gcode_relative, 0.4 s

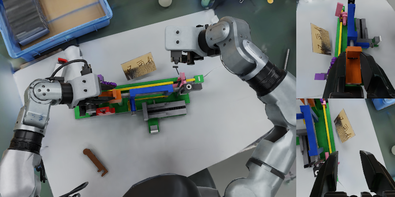R 354 -126 192, 25 49 -84, 94 -32 9, 31. L 310 57 149, -13 -79 -59, -99 16 0, 19. Camera 155 4 824, 17 -5 -98, -30 -95 0

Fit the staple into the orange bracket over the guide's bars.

T1 G91 G1 X0.0 Y0.0 Z0.0 A0.0 B0.0 C0.0 S32.1
T2 G91 G1 X0.1 Y0.6 Z-5.6 A0.0 B0.0 C0.0 S0.0
